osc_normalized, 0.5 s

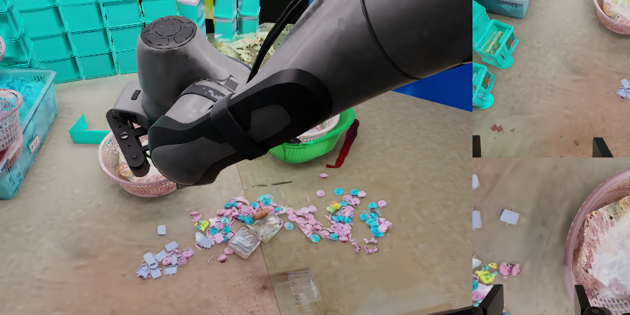R 595 52 148, 25 7 -97, 93 28 26, 60. L 346 352 382, 45 0 -90, -3 -100 -1, 88. Camera 60 45 712, 69 -15 -71, -22 -98 0

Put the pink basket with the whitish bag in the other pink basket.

[0.001, -0.001, 0.009, -0.004, 0.001, 0.002, -0.35, 0.000, 0.000, 0.000, 0.000, 0.000, 0.000, -1.00]
